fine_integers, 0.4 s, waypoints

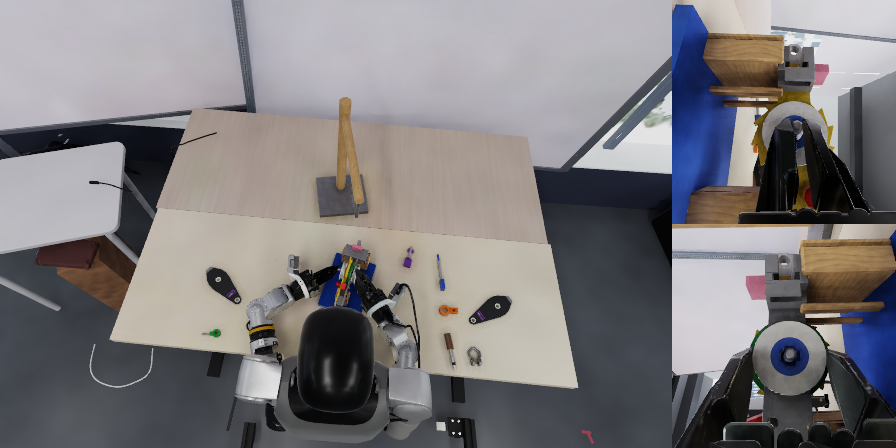R 288 -45 85, 82 57 -3, -4 0 -100, 50. L 305 16 85, 57 -82 -2, 3 0 100, 7. Camera -91 8 1041, 49 1 -87, 7 -100 2
28778,-4453,8487,-14516,7826,-7291,4954,30455,1624,8472,15298,5014,4494,707

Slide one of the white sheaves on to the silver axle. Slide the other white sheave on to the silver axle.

28764,-4454,8489,-14522,7821,-7298,3816,30297,1145,8453,15281,5019,4428,0
